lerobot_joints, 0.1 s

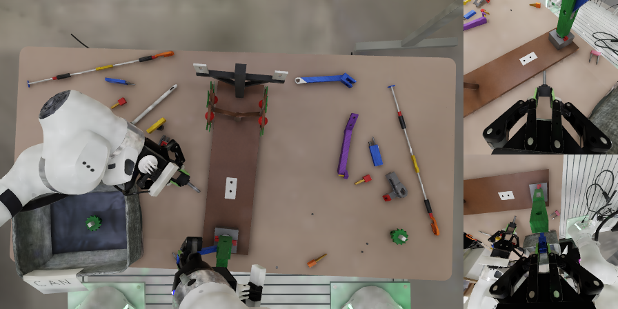R joints 40 -11 20 -124 15 130 151, 261 103 229, 3 32 -95, -99 11 0, 20. L joints 47 20 -66 -126 -21 118 125, 417 142 58, -42 -49 -77, -76 65 0, 30. Camera 455 -8 852, 2 2 -100, -1 -100 -2
{"right_j1.pos": 40.3, "right_j2.pos": -11.2, "right_j3.pos": 19.9, "right_j4.pos": -124.3, "right_j5.pos": 14.7, "right_j6.pos": 130.1, "right_j7.pos": 151.0, "right_grip.pos": 23, "left_j1.pos": 46.9, "left_j2.pos": 20.5, "left_j3.pos": -65.7, "left_j4.pos": -125.6, "left_j5.pos": -21.1, "left_j6.pos": 118.3, "left_j7.pos": 125.2, "left_grip.pos": 34}

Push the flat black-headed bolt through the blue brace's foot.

{"right_j1.pos": 40.3, "right_j2.pos": -11.2, "right_j3.pos": 19.9, "right_j4.pos": -124.3, "right_j5.pos": 14.7, "right_j6.pos": 130.1, "right_j7.pos": 151.0, "right_grip.pos": 1, "left_j1.pos": 46.8, "left_j2.pos": 20.3, "left_j3.pos": -65.7, "left_j4.pos": -125.2, "left_j5.pos": -21.2, "left_j6.pos": 117.7, "left_j7.pos": 124.9, "left_grip.pos": 0}
